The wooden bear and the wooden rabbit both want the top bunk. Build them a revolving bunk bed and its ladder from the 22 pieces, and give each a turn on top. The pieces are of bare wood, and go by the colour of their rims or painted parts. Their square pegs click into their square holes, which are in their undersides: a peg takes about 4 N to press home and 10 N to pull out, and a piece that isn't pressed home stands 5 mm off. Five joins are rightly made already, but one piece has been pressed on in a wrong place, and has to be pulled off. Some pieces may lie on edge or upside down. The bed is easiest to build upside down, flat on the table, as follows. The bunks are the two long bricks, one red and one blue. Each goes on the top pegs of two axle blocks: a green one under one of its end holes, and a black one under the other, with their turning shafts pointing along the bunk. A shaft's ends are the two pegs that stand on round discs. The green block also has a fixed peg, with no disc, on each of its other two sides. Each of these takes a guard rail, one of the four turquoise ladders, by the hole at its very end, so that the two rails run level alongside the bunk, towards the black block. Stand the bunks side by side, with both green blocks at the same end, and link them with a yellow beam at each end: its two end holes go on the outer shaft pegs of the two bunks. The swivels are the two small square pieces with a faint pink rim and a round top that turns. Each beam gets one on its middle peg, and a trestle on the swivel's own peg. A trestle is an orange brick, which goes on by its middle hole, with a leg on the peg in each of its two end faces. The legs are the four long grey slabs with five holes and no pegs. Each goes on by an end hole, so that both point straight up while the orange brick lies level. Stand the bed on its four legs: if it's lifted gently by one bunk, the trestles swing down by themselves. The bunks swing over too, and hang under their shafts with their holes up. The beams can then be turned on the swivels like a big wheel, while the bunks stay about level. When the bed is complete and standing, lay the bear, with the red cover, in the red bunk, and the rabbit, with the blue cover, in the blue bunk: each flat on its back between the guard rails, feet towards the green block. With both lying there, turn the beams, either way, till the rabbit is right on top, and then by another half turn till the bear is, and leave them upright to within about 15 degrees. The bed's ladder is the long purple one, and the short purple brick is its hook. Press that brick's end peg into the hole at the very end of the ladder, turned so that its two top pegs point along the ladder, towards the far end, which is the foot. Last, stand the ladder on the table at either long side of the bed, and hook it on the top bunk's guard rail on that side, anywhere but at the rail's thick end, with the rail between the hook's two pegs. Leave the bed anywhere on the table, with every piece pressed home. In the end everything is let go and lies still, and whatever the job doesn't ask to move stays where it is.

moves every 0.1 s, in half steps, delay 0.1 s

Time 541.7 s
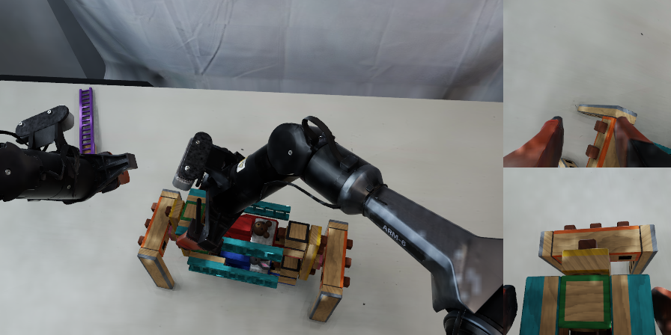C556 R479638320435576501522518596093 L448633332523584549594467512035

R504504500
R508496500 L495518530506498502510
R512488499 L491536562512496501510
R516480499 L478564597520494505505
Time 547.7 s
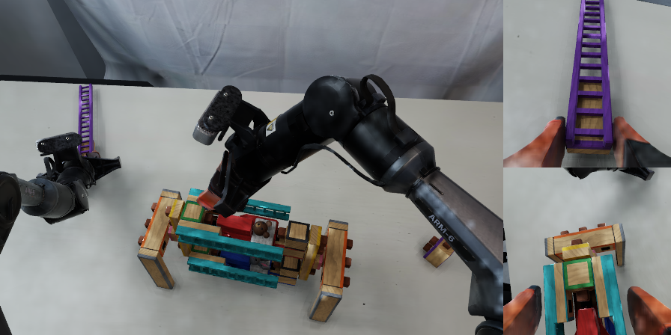C556 R488619323437577508539522589058 L410682379480555581597500524031

R534462579480576507500 L600434549511542514490
R538464578478578511500 L619432553515550517490
R540468578479578513500 L624434550515552517490
R542472576481578517500 L626436542515552517490
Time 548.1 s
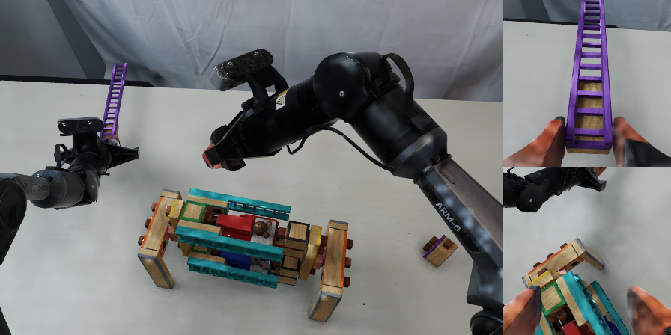C556 R493613335442577524570533563057 L425674386495550587600505503031

R544476576481578517500 L628436534517550517490
R546482576483578521500 L629436526517548517490
R548486576483578523500 L631438520517548517490
R548494576483576525500 L631438512519548519490
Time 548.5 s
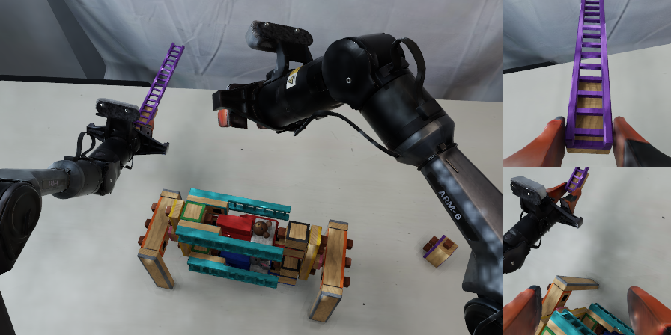C556 R500610347450576541586548517057 L448666391519543588595517472031

R550498576485576525500 L630438506519548519490
R552510576485576525500 L630440498519548521490
R554518576485576527500 L630440494519548521490
R558532575487574529500 L629442484521548521490
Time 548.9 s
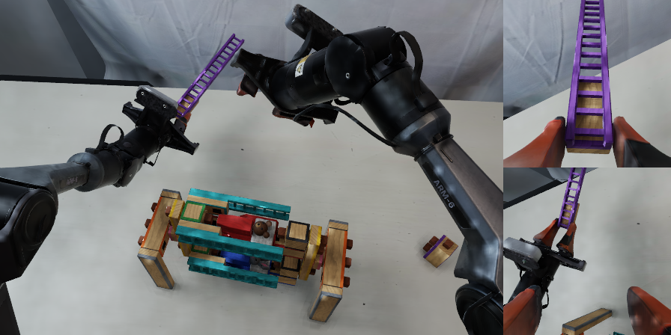C556 R508612358460575552578558476057 L470659391539538584581530449031

R559544573487574529500 L629444478521546521490
R561566567487572527500 L629446470523546521490
R563588563485570525500 L627446466523546521490
R556590551487560521500 L618450462525544523490
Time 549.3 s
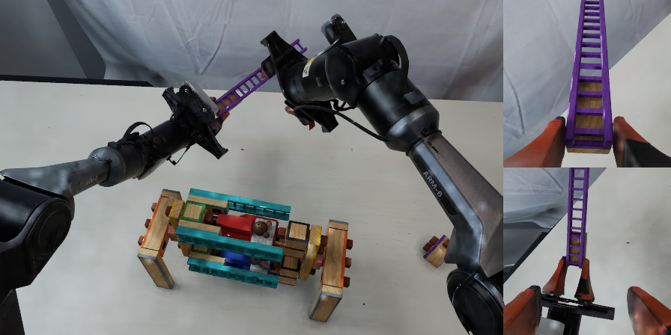C556 R515620367470575560555564447057 L488653387555535576562543435031

R552582542489550519500 L612454459525542523490
R539564530493538514500 L594462464521536519490
R531550525496530510500 L579466468519530517490
R521536521498518506500 L559474475515522513490
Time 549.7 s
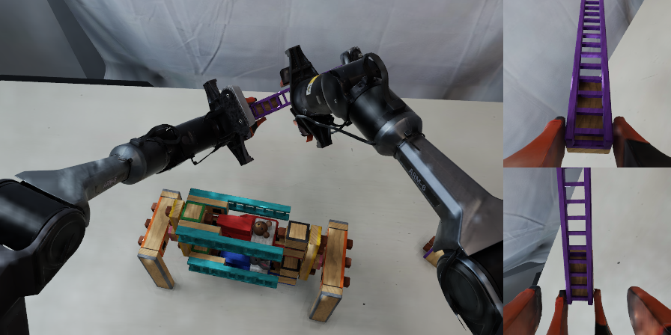C556 R522633373480577561531564430057 L507647380569533564539558428031

R513528519500510502500 L547480480513516511490
R511516514 L528484491508508508490
R510508510 L512488501506502504490
R510502506 L502490508
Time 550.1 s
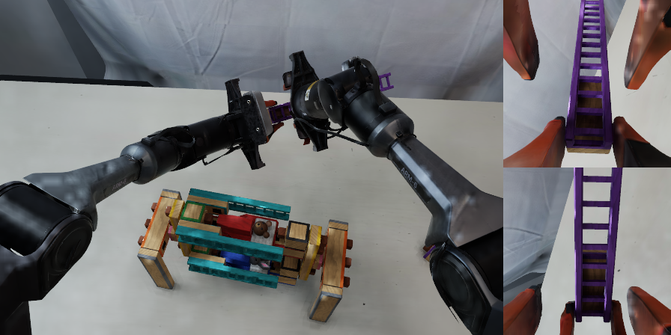C556 R523637375482577561526564428057 L514645376574534558528564428031

R510500506 L498490510
R510500506 L498490510
R510500506 L498490510
R508502504 L498492508
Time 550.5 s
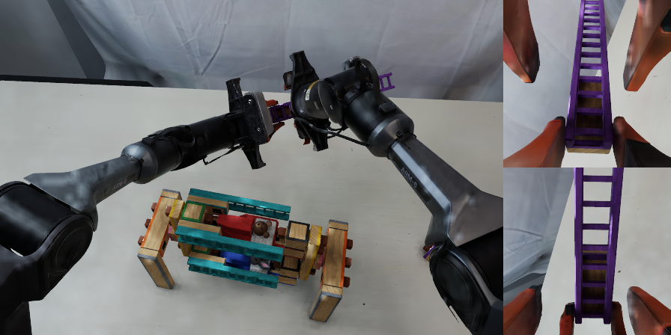C556 R523637376482577562526564428057 L514645376574533559528564429031

R504502502 L498496504
hold
hold
hold
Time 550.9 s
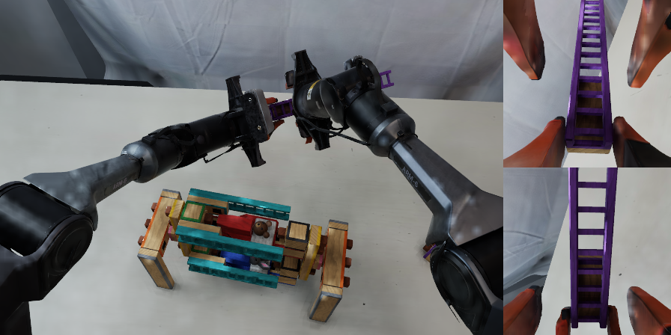C556 R524637376483576562526565428057 L514644377573533560528565429031

hold
R500516508
R499526516
R497532520
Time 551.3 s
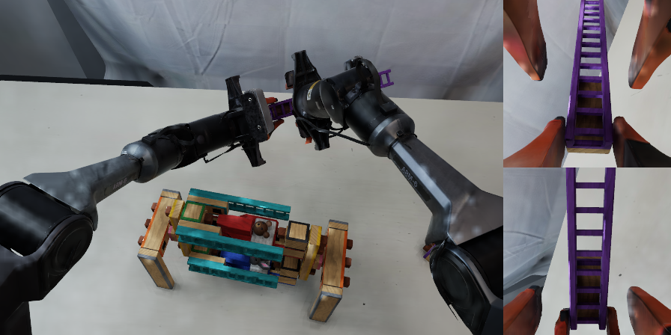C556 R524638377483576562526565428057 L514644377573533560528565429031

R497524516
R497516514
R495508516
R495504516
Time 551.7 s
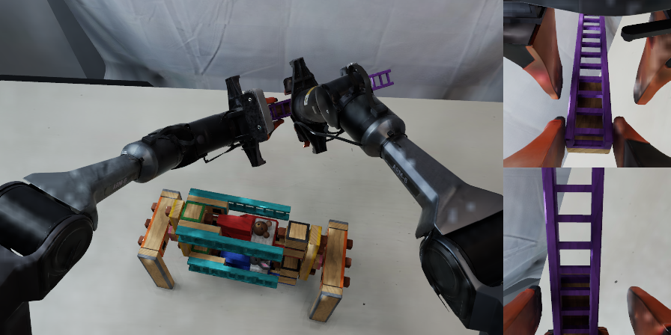C556 R524644379483577561526563427057 L514644377573533560528565429031

R493504516
R493500516
R493498514
R495498514
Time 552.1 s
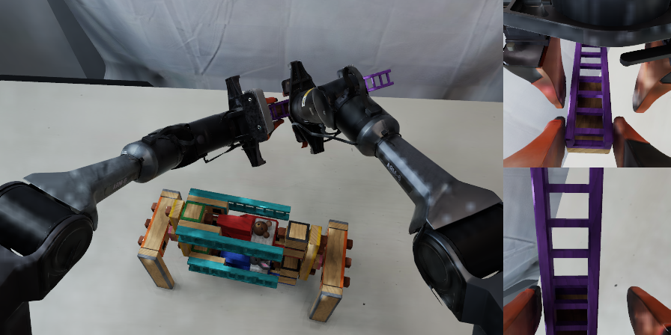C556 R523647381483578561526563427057 L514644377573533560528565429031

R496494510
R496490508
R496488506
R496486504
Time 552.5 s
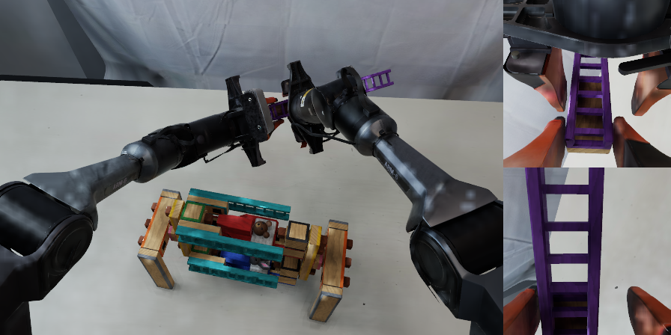C556 R523648381483578561526563427057 L514644377573533560528565429031

R496486504504498500460
R496486504504498500460
R496492502502498500460
R496500496500498498469
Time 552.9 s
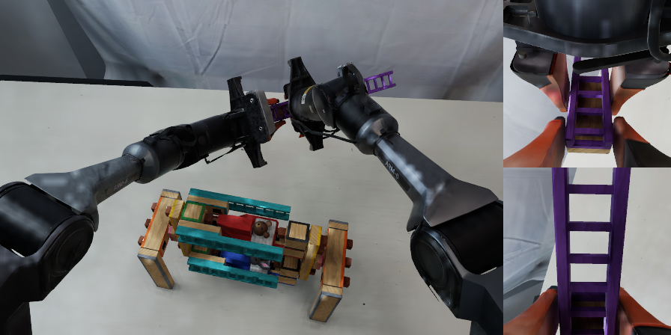C556 R523646383483576563526565428031 L515644376573533559528565429031

R496498496500498498469
R498498496500498498469
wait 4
R500500498 L500498502
R500502500
L500498500500498498515
L500498500500498498515
L500500500500498500512
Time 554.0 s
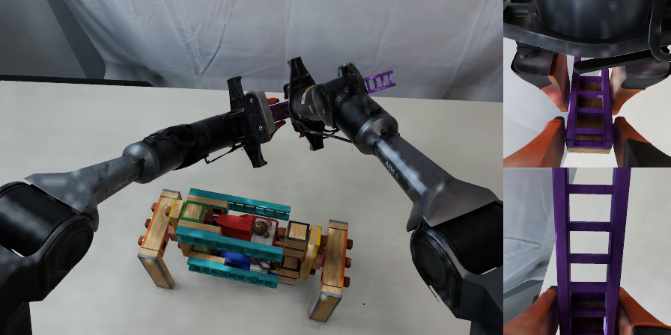C556 R523646382484576562527564428031 L515644377573533560529564429044

hold
L502502498
hold
L487494487
